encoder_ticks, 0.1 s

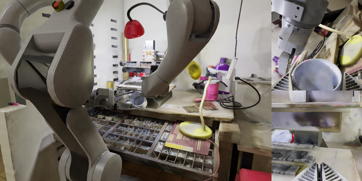R joints -96 -41 -29 -110 9 31 -31, 342 -141 138, 97 20 -16, 21 -98 0, 4. L joints 98 20 18 -94 80 -35 32, 180 -73 84, 63 -77 -9, -46 -27 -84, 83. Camera -619 -460 320, 88 43 -21, 43 -90 -1
954,1583,1715,796,2152,2397,1697,4,3162,2281,2253,977,2953,1646,2408,83

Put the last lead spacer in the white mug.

860,1514,1733,745,2143,2410,1691,0,3162,2281,2253,977,2953,1646,2408,43
